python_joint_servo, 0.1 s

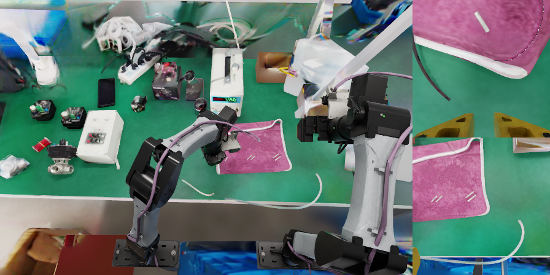R joints -13 78 98 -84 -6 -11, 277 -275 308, 46 0 -89, -1 -100 -1, 94. L joints -34 113 85 -60 -1 32, 312 20 63, 4 -1 -100, -92 -40 -3, 14. Camera -86 35 887, 51 1 -86, 1 -100 0
right.servo_j([-0.226, 1.359, 1.712, -1.460, -0.111, -0.196])
right.gripper.move(0.094)
left.servo_j([-0.598, 1.979, 1.489, -1.049, -0.014, 0.561])
left.gripper.move(0.014)

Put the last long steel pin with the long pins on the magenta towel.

left.servo_j([-0.503, 1.843, 1.354, -0.978, -0.035, 0.805])
left.gripper.move(0.015)
